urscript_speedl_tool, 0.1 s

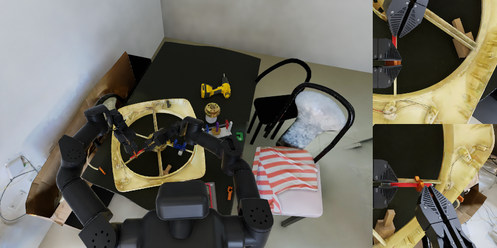R -256 1092 592, -73 68 -12, -57 -49 66, 6. L -314 1066 554, 19 96 -22, -76 0 -65, 8. Camera 1185, -1 82 57, 100 2 0

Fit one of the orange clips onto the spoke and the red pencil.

speedl(in_tool([0.000, 0.000, 0.000, 0.00, 0.00, 0.00]), a=5) # right
rq_move(255) # right
speedl(in_tool([-0.001, -0.034, 0.000, 0.00, 0.00, 0.00]), a=5) # left
rq_move(255) # left
